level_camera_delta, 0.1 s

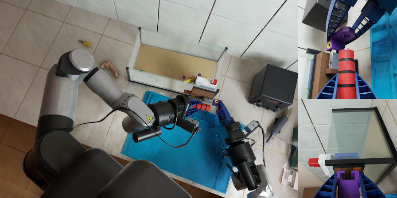R 275 960 244, -30 0 95, -1 100 -1, 32. L 189 960 244, 82 49 30, -18 71 -68, 24. Camera 1055, 0 96 27, 100 0 0

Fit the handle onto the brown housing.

R500500500500500500468 L496500501500500500476
